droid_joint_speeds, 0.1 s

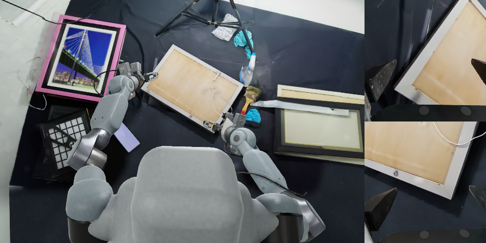R joints -64 61 -1 89 77 -31 28, 423 -136 90, 43 30 -85, -15 -90 -40, 101. L joints 30 -72 3 -43 -60 32 -3, 664 181 91, 55 -28 -79, 8 -92 38, 101. Camera 8 14 1490, 29 0 -96, 4 -100 1

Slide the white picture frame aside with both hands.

[0.09, 0.08, -0.09, -0.31, -0.12, 0.09, -0.20, 0.00, -0.13, -0.21, 0.05, 0.53, 0.08, -0.26, 0.15, 0.00]
